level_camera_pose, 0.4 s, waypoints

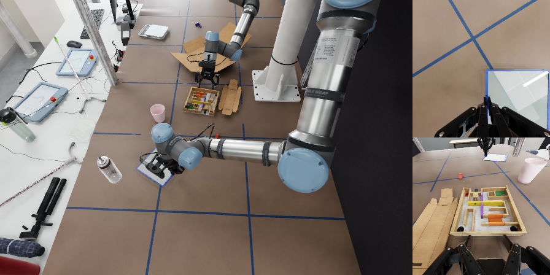R -8 1007 1050, -13 81 -58, -98 0 22, 79. L -156 979 490, 0 100 0, -83 0 55, 7. Camera 1020, 0 82 57, 100 1 0
R498752512487581442402500522079 L461745372500600500417500555007

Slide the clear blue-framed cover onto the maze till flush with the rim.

R498752512487581443402500522080 L461743372500600500417500555000
